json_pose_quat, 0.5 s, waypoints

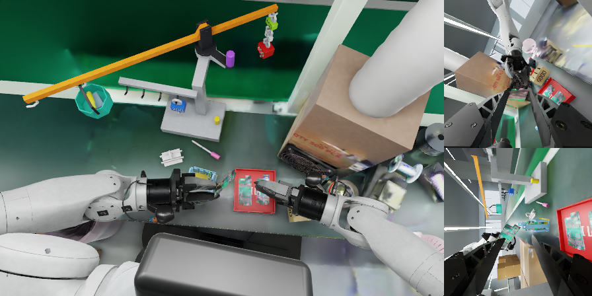R 240 -63 162, 17 96 -23, -4 -23 -97, 56. L 200 40 193, 26 -95 -16, -52 0 -86, 38. Camera 107 6 907, 27 5 -96, 20 -98 0
{"right": {"position": [0.240, -0.063, 0.162], "rotation": [0.617, -0.782, 0.069, -0.056], "gripper": 0.056}, "left": {"position": [0.200, 0.040, 0.193], "rotation": [0.082, 0.293, -0.702, 0.644], "gripper": 0.038}}

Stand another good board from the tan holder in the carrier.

{"right": {"position": [0.238, -0.084, 0.160], "rotation": [0.410, -0.804, -0.271, -0.336]}, "left": {"position": [0.230, 0.071, 0.213], "rotation": [0.130, 0.509, -0.735, 0.428], "gripper": 0.000}}
